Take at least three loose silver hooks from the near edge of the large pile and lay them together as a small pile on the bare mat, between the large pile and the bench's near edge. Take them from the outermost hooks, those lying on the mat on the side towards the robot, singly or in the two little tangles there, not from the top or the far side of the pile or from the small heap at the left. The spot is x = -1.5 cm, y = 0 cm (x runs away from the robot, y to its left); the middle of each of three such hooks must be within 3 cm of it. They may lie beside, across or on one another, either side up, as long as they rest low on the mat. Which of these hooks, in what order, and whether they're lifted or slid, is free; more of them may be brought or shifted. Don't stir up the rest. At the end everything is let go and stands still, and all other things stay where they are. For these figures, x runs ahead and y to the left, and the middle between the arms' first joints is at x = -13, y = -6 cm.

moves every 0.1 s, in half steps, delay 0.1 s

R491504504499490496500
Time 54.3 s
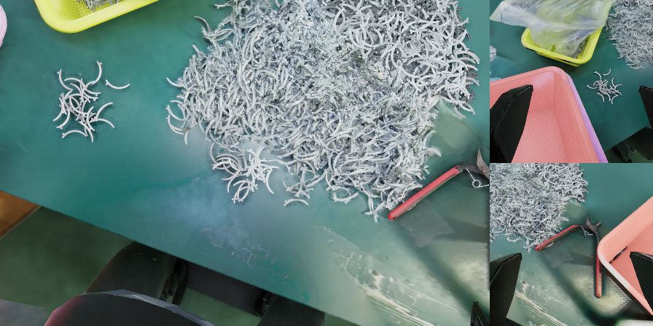C587 R565640225493559580600504505082e544636166 L421622277561559553567499426082e407609213

R481506508498480492500
R454516516498454480500
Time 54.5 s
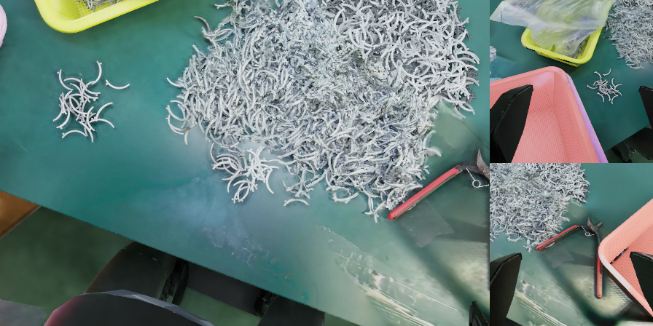C587 R563641226491559580599503510082e544636166 L421622277561559553567499426082e407609213

R433524523496432472500
R422530528495418466500e508470482
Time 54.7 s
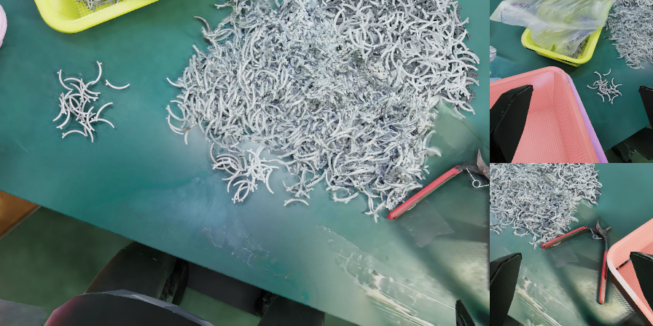C587 R560642227484560578598498522082e543636165 L421622277561559553567499426082e407609213

R419530530494414464500e524460487
R415532531497414468490
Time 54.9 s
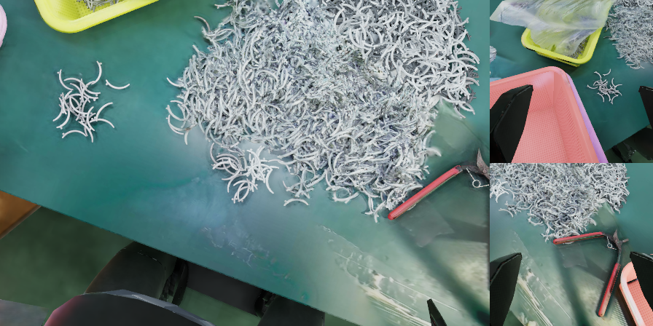C587 R554645229472566570588489546082e544634164 L421622277561559553567499426082e407609213

R417532533499416469490
R420538528497418468487
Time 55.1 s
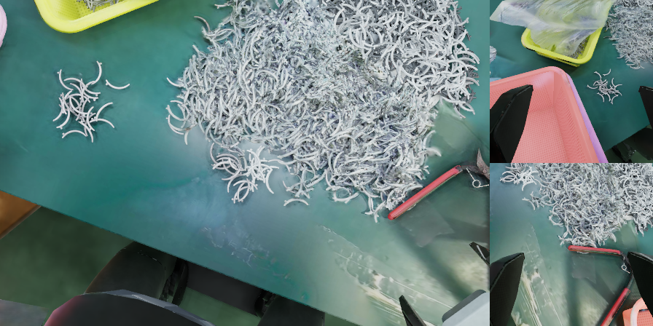C587 R546648232461569560572482567076e548630165 L421622277561559553567499426082e407609213

R422542528497418466491e564454549
R422546526495418468488e569446569
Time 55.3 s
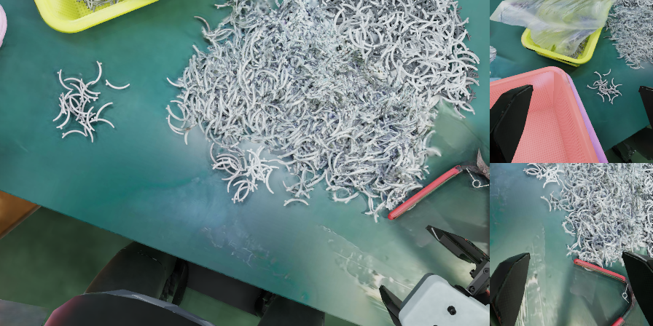C587 R539651235455574549550476583068e553628169 L421622277561559553567499426082e407609213

R419548522493418471492
R419550522493420471488
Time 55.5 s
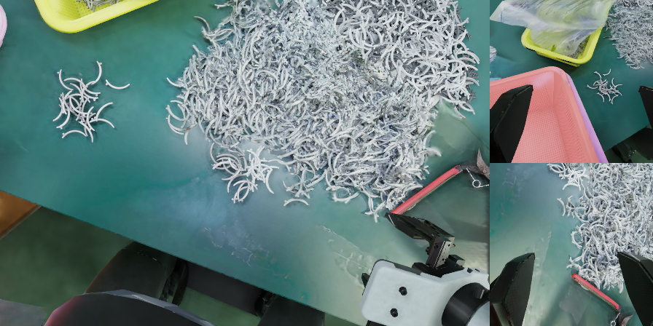C587 R533654238452580536524473593061e559623176 L421622277561559553567499426082e407609213

R423556515491420469491
R426564510486420466488
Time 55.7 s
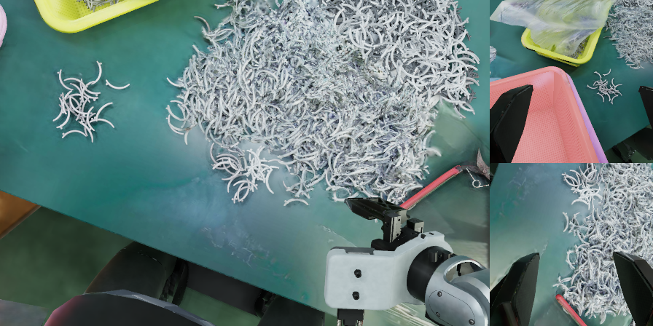C587 R526657242452584525497470596053e563623187 L421622277561559553567499426082e407609213

R428568508486420464492
R433568511487420462488e467518636
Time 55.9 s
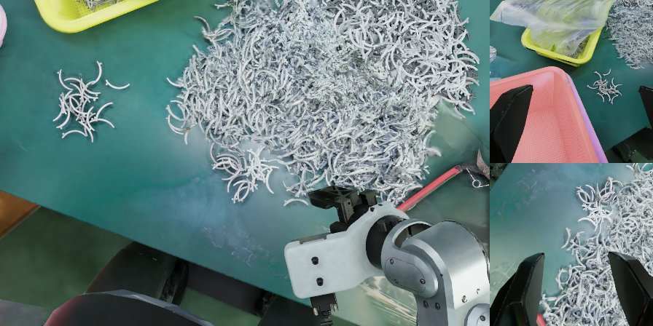C587 R516663244457590508465475590044e562626202 L421622277561559553567499426082e407609213

R439568513489420461491e453504631
R448564514492424463495
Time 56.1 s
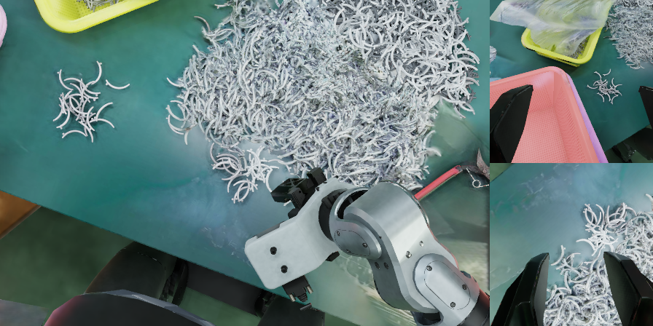C587 R511666246463593499446480582039e559628211 L421622277561559553567499426082e407609213

R450560513492428465500
R465546516495442470500
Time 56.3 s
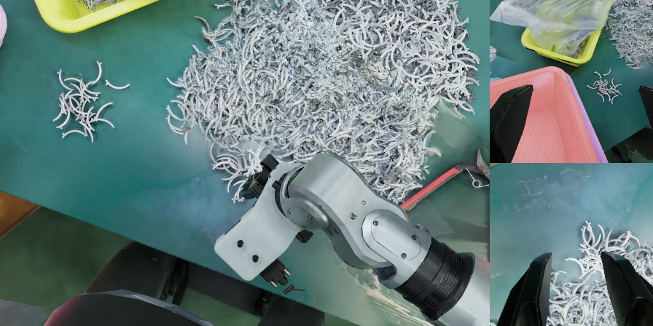C587 R505672247474596489427488567036e553628222 L421622277561559553567499426082e407609213

R474536520499452476500e441476568
R485522518500468484500e462468549
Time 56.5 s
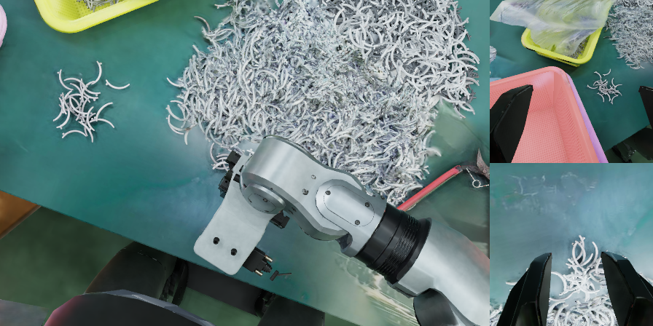C587 R501676248484597484415495553036e547628229 L421622277561559553567499426082e407609213

R488514511500478490500
R493506504499490496500
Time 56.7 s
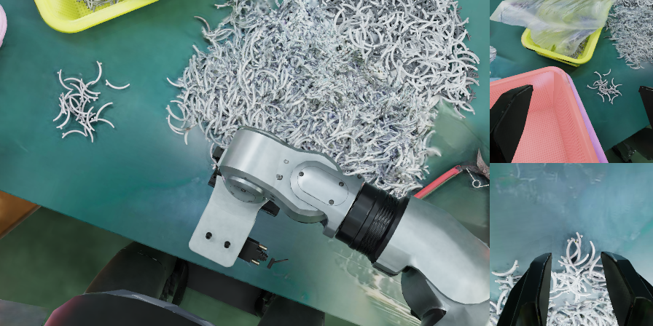C587 R500679250492598483410500545036e543626233 L421622277561559553567499426082e407609213

R493496508
R496490509
